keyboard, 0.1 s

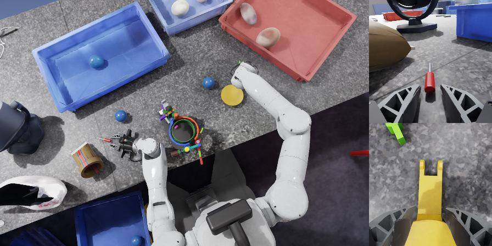R 301 1221 520, 17 96 24, 82 0 -57, 42. L -381 1244 216, -91 35 21, 25 7 97, 27. Camera 1257, 0 97 24, 100 0 0

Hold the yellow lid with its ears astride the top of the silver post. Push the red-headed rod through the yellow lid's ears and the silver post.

R> f2 x1 L> a1 x1
